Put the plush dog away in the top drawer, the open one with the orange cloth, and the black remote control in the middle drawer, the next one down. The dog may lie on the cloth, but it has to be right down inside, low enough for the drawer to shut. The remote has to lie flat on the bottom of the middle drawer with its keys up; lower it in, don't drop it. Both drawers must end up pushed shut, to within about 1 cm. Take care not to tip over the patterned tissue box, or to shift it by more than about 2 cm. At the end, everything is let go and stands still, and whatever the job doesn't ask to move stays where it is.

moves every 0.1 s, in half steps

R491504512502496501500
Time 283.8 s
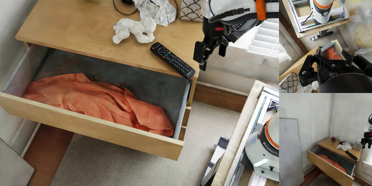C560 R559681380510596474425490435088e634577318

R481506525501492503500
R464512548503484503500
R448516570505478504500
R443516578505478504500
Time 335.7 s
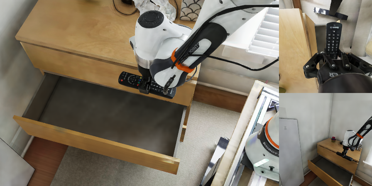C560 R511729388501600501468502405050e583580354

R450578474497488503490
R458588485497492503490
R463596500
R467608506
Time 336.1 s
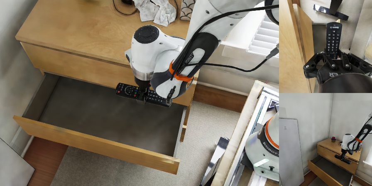C560 R508739385501600501473501404050e576585359

R472594506
R474600507
R475602509
R476612512
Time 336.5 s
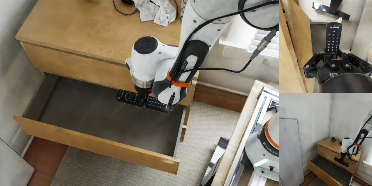C560 R508751385501600500473500404050e568592365

R478596511
R478602511
R480606511
R481616514
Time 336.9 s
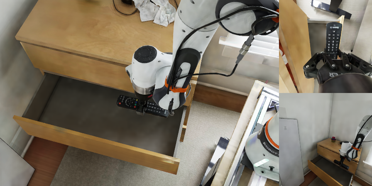C560 R508763385501600500473500404050e561600368

R482600512
R483606510e432590514
R482610512e434596510
R484618513
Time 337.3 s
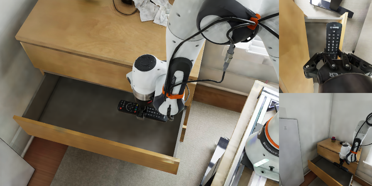C560 R508774385501600499472500404050e554610371

R485602511
R487608512
R488612514
R489620517
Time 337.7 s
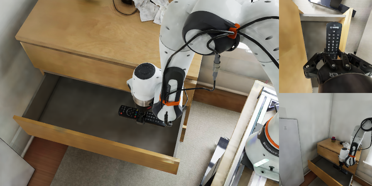C560 R508786385501600499472499404050e548620372

R490604515
R490610513
R490614513
R491622512
